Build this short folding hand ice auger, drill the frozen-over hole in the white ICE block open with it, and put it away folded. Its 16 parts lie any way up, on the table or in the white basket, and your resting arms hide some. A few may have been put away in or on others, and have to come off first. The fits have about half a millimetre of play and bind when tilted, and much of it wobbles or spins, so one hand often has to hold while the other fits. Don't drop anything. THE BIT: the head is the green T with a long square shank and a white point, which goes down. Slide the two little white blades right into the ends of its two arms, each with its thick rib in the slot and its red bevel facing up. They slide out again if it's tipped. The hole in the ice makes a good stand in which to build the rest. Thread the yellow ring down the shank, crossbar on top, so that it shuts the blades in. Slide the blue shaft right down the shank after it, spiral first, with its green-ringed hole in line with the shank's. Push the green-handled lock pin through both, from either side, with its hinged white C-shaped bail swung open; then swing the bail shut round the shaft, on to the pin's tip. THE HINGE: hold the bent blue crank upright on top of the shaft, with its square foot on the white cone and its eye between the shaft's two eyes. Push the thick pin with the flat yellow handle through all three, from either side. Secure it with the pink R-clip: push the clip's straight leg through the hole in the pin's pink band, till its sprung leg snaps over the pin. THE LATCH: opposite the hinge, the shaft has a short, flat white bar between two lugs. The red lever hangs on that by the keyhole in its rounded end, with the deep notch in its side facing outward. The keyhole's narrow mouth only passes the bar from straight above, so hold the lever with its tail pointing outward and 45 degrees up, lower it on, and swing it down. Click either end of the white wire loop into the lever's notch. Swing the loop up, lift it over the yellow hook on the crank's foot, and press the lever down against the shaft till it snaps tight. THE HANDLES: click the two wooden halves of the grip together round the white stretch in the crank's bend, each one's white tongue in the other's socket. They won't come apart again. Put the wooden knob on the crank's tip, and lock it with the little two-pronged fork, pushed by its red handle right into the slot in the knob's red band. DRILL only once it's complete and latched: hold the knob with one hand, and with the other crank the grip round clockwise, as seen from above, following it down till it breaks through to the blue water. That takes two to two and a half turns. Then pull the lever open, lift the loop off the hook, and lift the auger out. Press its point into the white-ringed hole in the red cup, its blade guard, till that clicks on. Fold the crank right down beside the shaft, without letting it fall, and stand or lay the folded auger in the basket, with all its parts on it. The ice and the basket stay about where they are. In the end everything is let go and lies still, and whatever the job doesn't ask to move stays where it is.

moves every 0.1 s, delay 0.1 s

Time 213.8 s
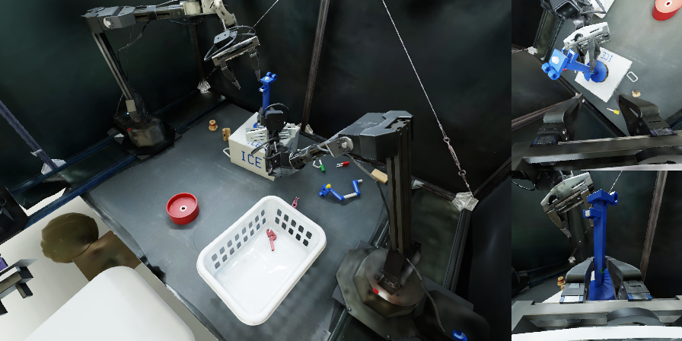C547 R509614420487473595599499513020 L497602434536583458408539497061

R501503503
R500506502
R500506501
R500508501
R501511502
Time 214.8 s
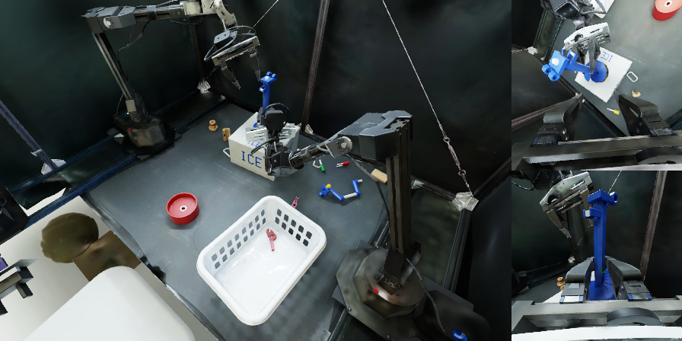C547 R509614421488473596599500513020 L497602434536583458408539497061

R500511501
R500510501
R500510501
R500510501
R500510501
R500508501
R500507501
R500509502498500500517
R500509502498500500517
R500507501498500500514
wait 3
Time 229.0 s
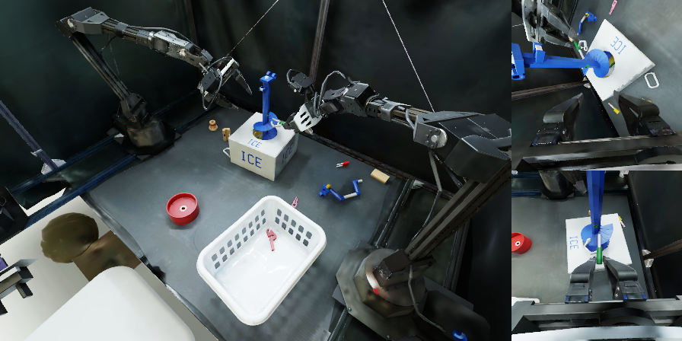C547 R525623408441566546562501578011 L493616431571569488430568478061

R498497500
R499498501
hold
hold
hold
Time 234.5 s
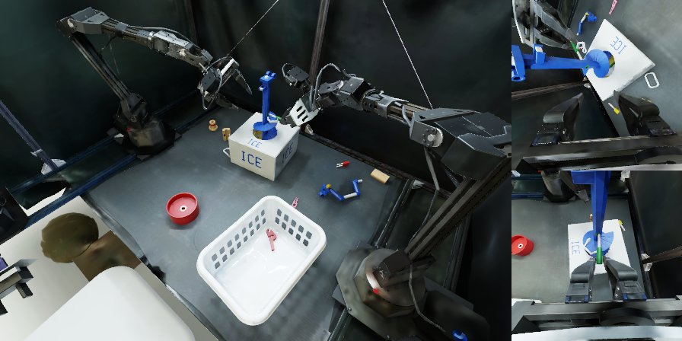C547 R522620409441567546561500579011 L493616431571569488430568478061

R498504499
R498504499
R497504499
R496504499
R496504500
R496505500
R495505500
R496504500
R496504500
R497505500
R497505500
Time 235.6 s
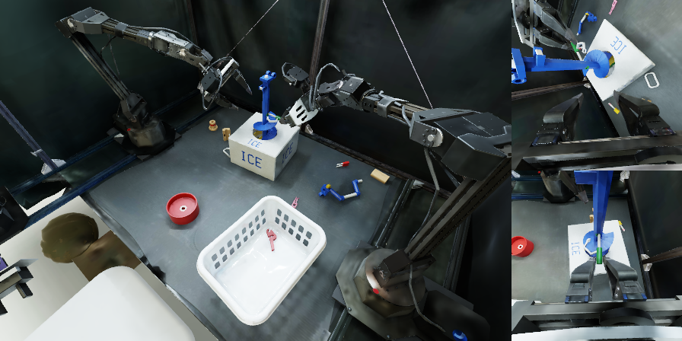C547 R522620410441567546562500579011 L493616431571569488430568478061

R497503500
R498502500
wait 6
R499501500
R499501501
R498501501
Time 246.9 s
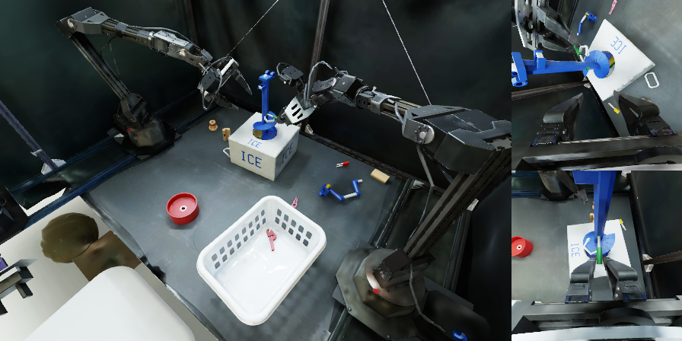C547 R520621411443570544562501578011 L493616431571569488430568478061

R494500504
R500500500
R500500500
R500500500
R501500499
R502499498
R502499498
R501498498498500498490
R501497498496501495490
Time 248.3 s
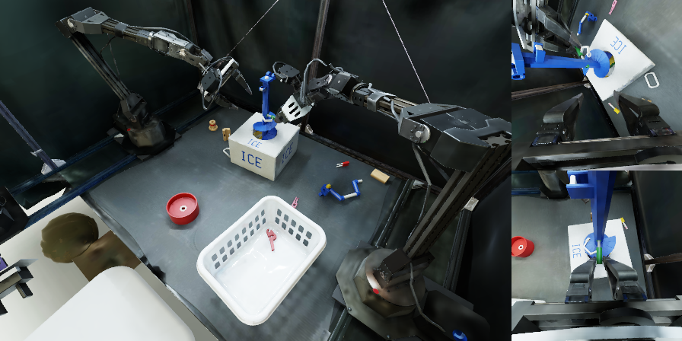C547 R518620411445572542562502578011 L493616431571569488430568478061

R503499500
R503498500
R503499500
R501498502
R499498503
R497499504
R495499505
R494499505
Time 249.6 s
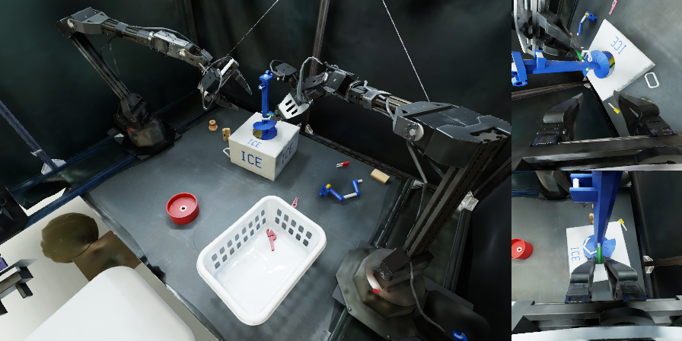C547 R517620413446573542563502578011 L493616431571569488430568478061

R496499500
R497500500
R497500500
R496500500
R497500501
R497499500
R498499500
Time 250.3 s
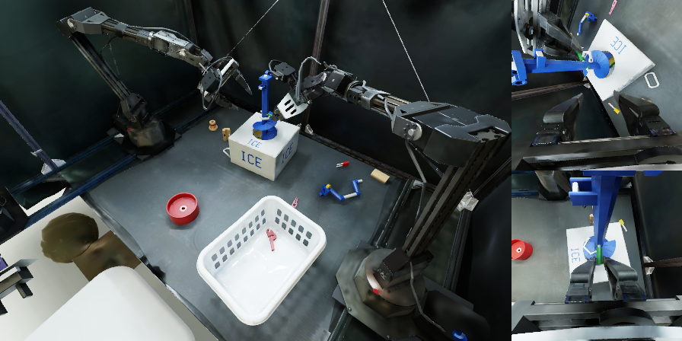C547 R516620414446573542562502578011 L493616431571569488430568478061

hold
hold
hold
hold
L499500505500497498500
R501499500 L499501510499494497500
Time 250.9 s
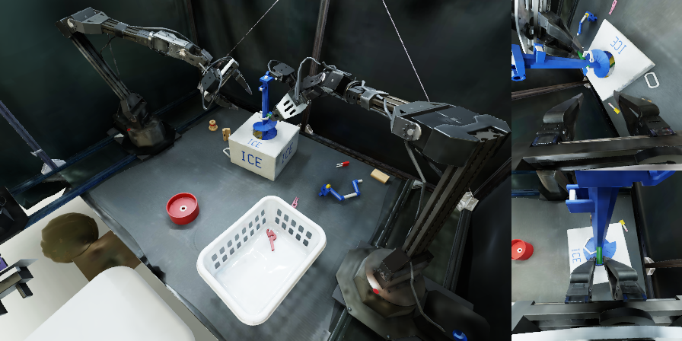C547 R515620414445573542562502578011 L493616431572569489431568478061

L499503518497490494500
L499504523496487492500
L499502528494485489500
L500501528494485488500
L500499525492487486500
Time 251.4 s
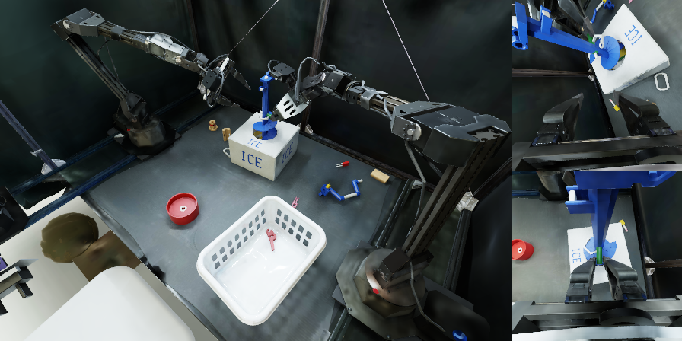C547 R515620414445573542562502578011 L492616439580559498444574462061

L501498521491490485500
L502496516489493485500
L502496511487495485500
L503496504484498486500
L503496500483501487500
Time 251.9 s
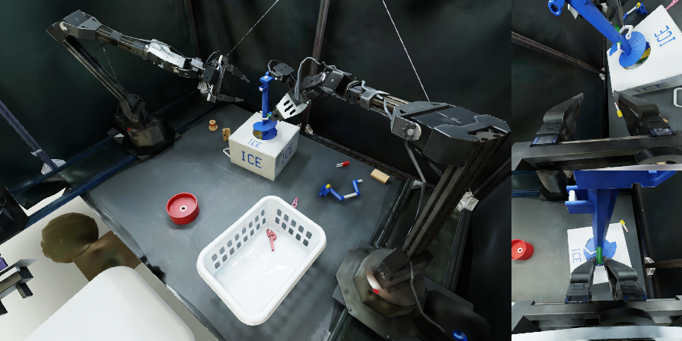C547 R515620414445573542562502578011 L493614446592539501468575442061

L503499494483505490500
L503502490483508493500
L502506487483510496500
L501509485483511499500
L500510485482511501500
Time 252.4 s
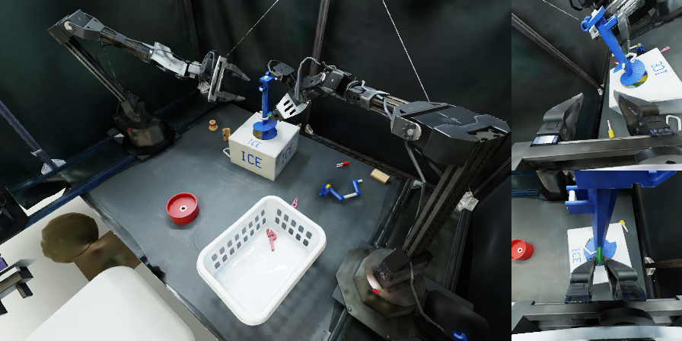C547 R515620414445573542562502578011 L494612443596523484473560425061

L499511484482512503500
L498513485483512505500
L498514486483512507500
L499513488483512508500
L500512489484512509500
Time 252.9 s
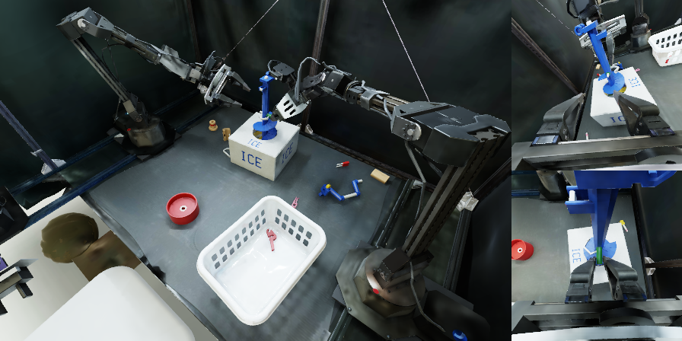C547 R515620414445573542562502578011 L493616435590520462457535417061

L501511489485511510500
L502511489485511511500
L508511487486510510500
L513510486489508509500
L513508486492506507500
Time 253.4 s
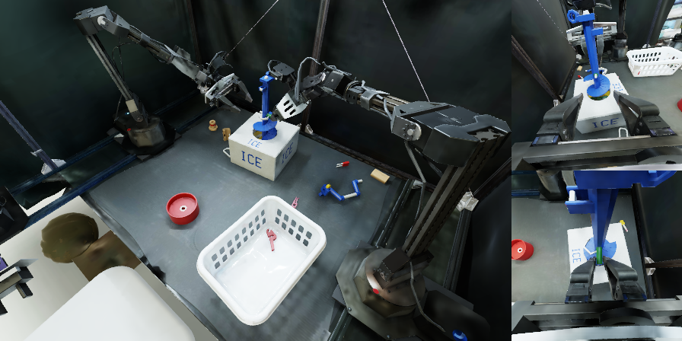C547 R515620414445573542562502578011 L494620430579522443440508420061

L512505486495504504500
L511503488498502502500
L511501491
L510500493
L509501494
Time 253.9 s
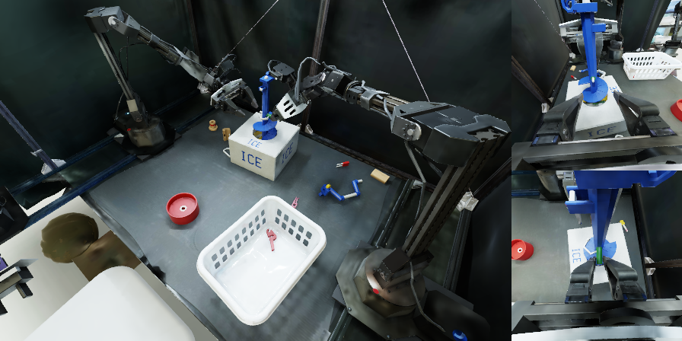C547 R515620414445573542562502578011 L499622425576522438437501423061

L509501494
L509501494
L508501495
L505501497
L504501499
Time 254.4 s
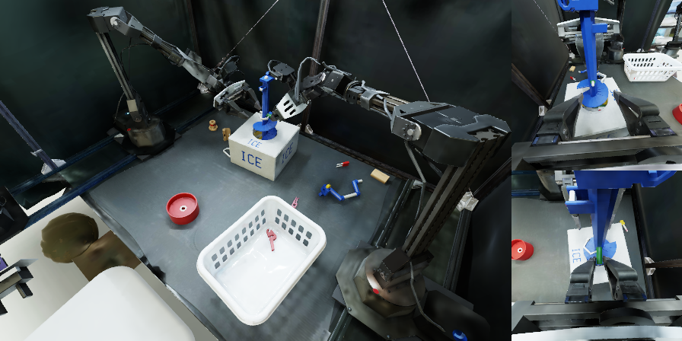C547 R515620414445573542562502578011 L501622423576523439437501423061

L503501499
L503500499
L502501500
L502501500
L502499499
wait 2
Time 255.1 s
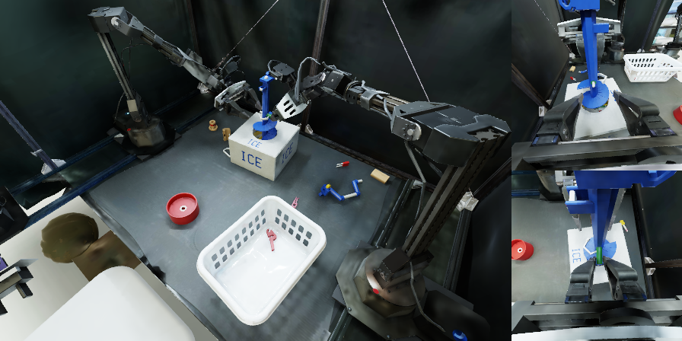C547 R515620414445573542562502578011 L502622423576522439437500422061

hold
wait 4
L506499494
L511498488
L514499485
L515499486
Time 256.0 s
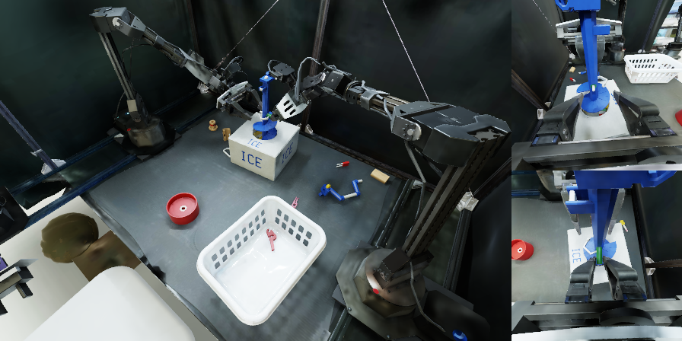C547 R515620414445573542562502578011 L504622420576522439437500422061

L515500488
L515500488
L515499487
L516499488
L514499499
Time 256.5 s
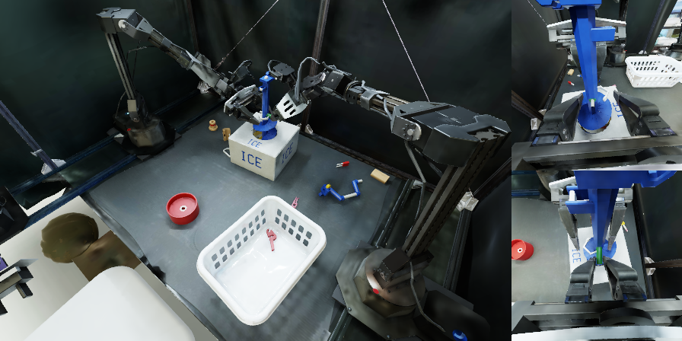C547 R515620414445573542562502578011 L511622414576523439437500422061

L511499508
L505499512
L500499512
L498498511
L497499510
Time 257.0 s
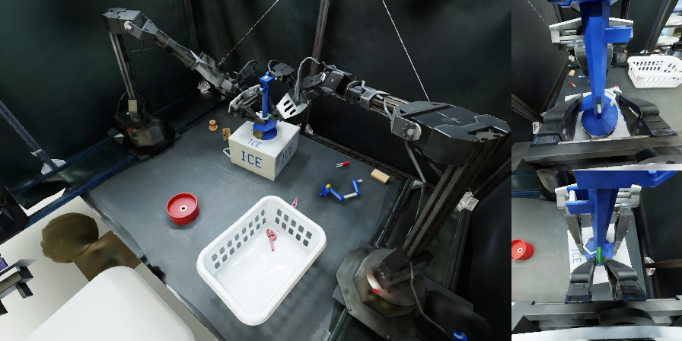C547 R515620414445573542562502578011 L514622415575523438436501423061

L496499511
L496499512
L496498513
L496498513
L497499514
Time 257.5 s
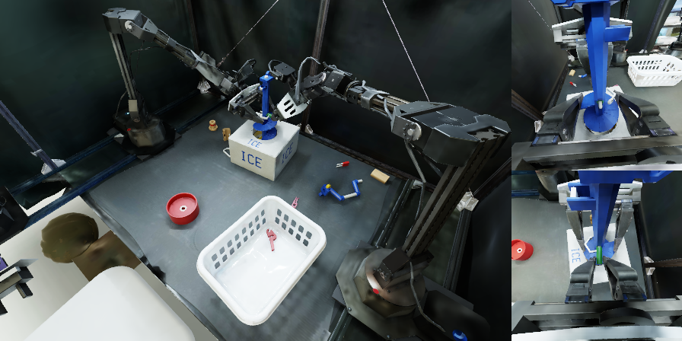C547 R516620414445573542562502578011 L514622417575523437436501424061

L497499514
L498498513
L498498512
L496498506499499500479
L494498502499499500479
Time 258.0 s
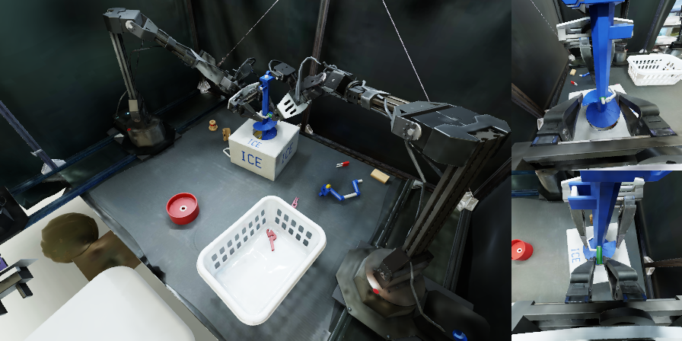C547 R516620414446573542563502578011 L513622419574523437435501424057

L494498500499498500488
R498500499 L495497500
R498500499 L494497499500499500482
L492497497500499500482
L493497498500499499489
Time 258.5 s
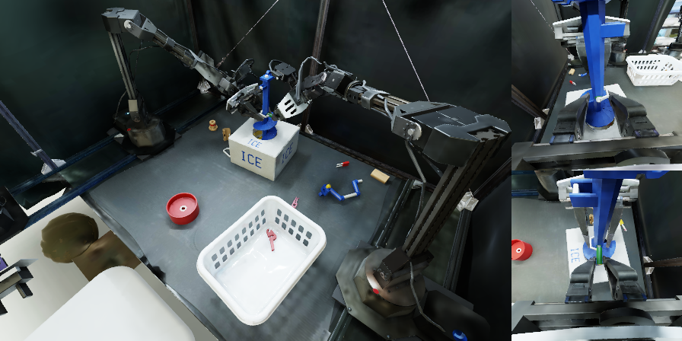C547 R516620414446573542563502578011 L512623418574523437435500424030

L495497500500498499495
L495497499499499500495
L495497500499499500495
L496497501499499500505
L496497501
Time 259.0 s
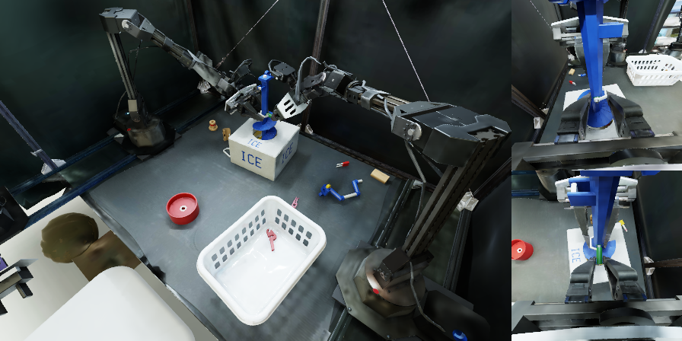C547 R516620414445573542562502578011 L511623417575522438436501423027

L496498501
L496498501
L496498501
L497498500
R502501501 L498498501
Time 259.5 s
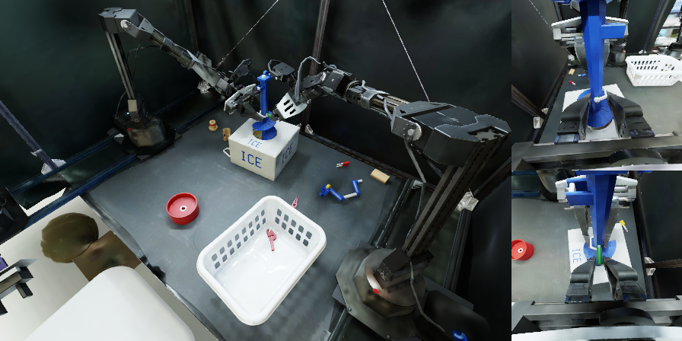C547 R515620413445572542562502578011 L510622417575522438436501423027

R502500501 L498498501
R502501501 L497498501
R502501501 L498498501
R502500501 L498498501
L498498501
L498498501
R500500501500500500514 L498498501500500500514
R500501500500500500514 L498498501500500500514
R500501500500500500511 L498498501500500500509
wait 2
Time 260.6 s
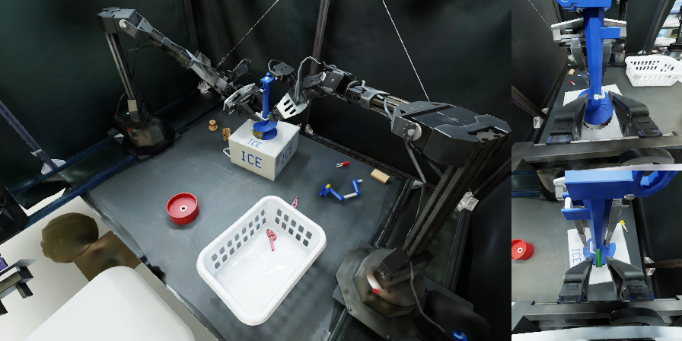C547 R515620414445572542562502578024 L510622417575522438436501423039

hold
hold
hold
hold
hold
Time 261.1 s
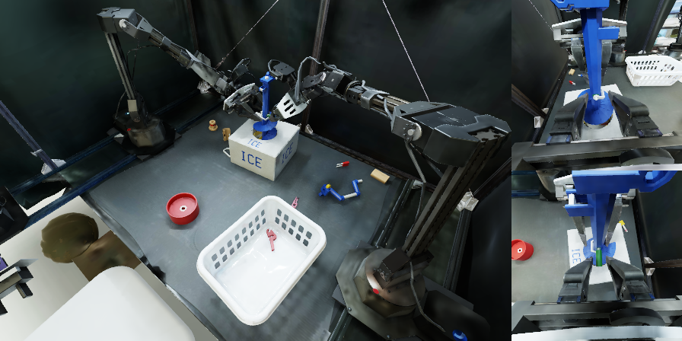C547 R515620414445572542562502578024 L510622417575522438436501423039

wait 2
R505494496 L493498505
R510487492 L486496511
R515481489 L482495517
R518479487 L481495518
R513474486499500500500 L483497509504498500522
R507468485497500501500 L486499500508496500522
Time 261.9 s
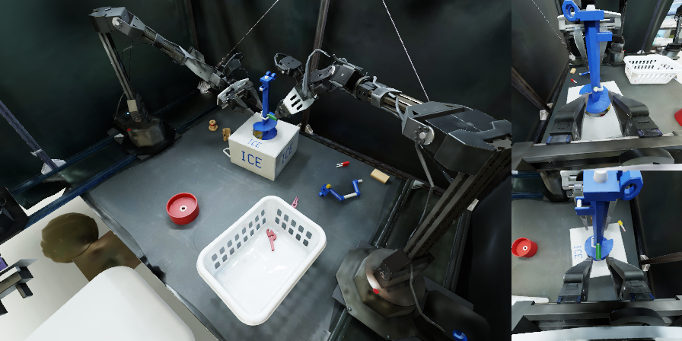C547 R520614410445572542562502578024 L504620423576522439437501422044

R496471477494501500500 L489501492512495499512
R488476470491502500500 L491501488513495499500
R482481466490502499500 L493501488513495499500
R479490463490502498500 L494500491513495499500
R480497462490503497500 L494500493513494499500
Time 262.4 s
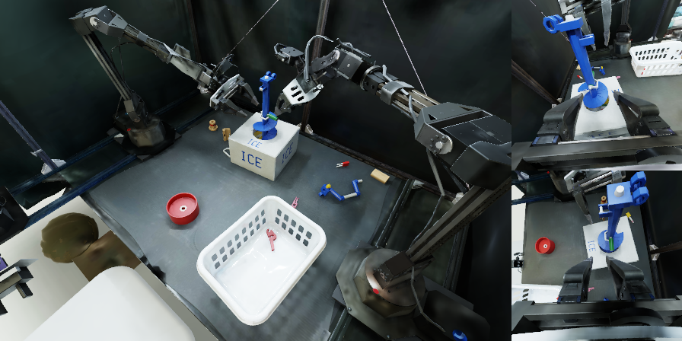C547 R517606399446578533565513575024 L499618421581530450444516419061

R481502462489504497500 L494499494513494499500
R488503474492502497500 L496501495509496500500
R490509473492503496500 L496500497509496500500
R490513469491505495500 L495498499510495500500
R486515461490505494500 L494496496512494499500
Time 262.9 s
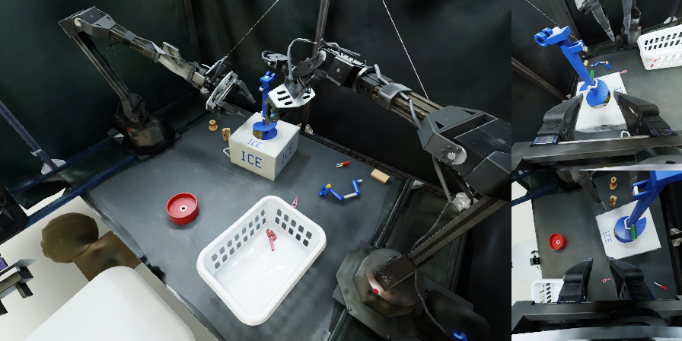C547 R511606386452584525571521567024 L497616420586536462451531418061

R489511471493502496500 L496499496509496500500
R493512472494503495500 L496498496508496501500
R495515469493506494500 L497495499510494500500
R492518462492507493500 L496491499512493500500
R493514472495503495500 L499492497509496499500
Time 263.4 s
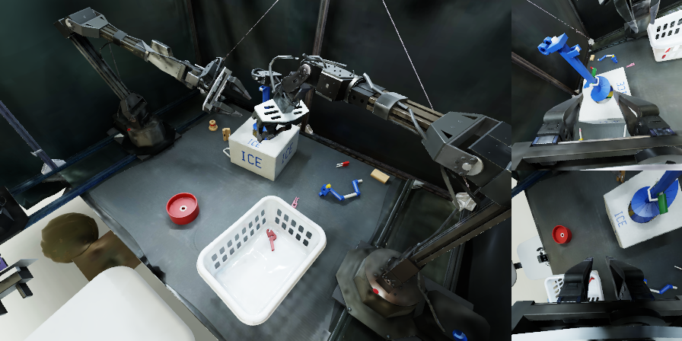C547 R506611373459589518578524557024 L494614420589540476459543420061

R497515473496504494500 L499489497508496500500
R499518470496507493500 L500485498510495500500
R497521463495507492500 L498483495510494500500
R498515472497503494500 L499488495506496500500
R501516474498504493500 L499487495507495501500
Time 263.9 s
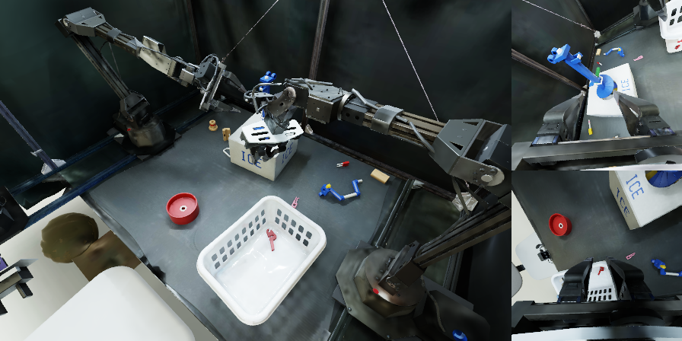C547 R503618359468594515585522547024 L492609419590543489465554424061

R503519471498507492500 L499484495508494502500
R503524464498508491500 L497481491510494502500
R504525463499507491500 L496479488510494503500
R507526464501507491500 L496479486510494504500
R507524468502507492500 L497482486510495504500
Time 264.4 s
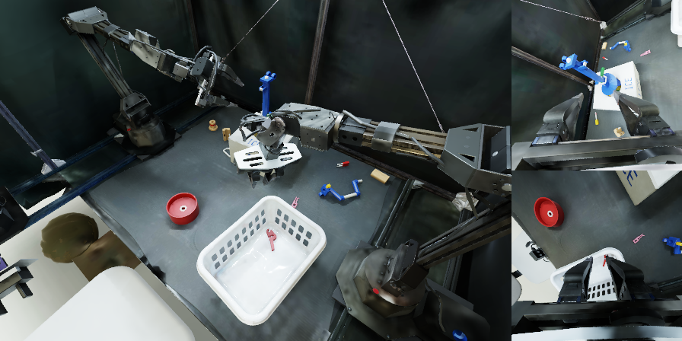C547 R504626346480597514593514535024 L490602418589546503470562427061

R509526469503507493500 L498484484509495505500
R511527471505507493500 L499484482508496505500
R511525474505506494500 L499487482507497504500
R513527475506505494500 L500493487505498502500
R515529476508505495500 L502497492503499501500
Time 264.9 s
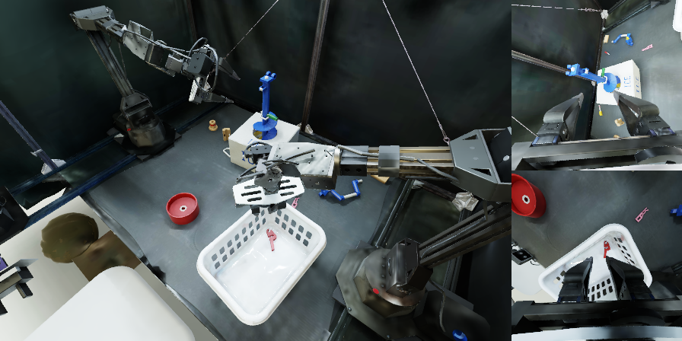C547 R507636332490597520598505522024 L487595412585551514471567432061

R515526480507504496500 L503499495
R514527484507502497500 L504498496
R514528488507502498500 L504499496
R513527489506501498500 L504499496
R512524491505500497500 L503499497
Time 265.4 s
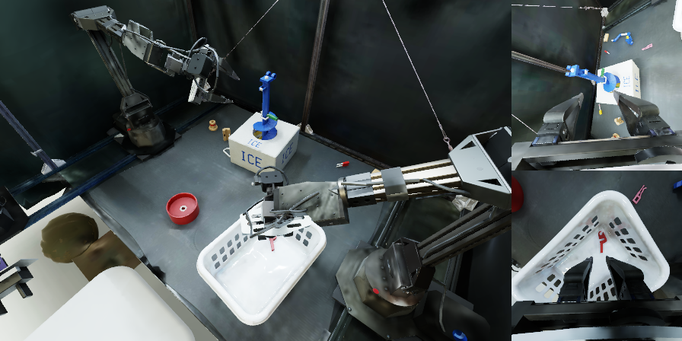C547 R512647324494595529599502513024 L488595411584552515471568432061

R509521497504499497500 L501499498
R507519501503499497500
R506517503502499498500
R506515503502499498500
R506514504502499497500
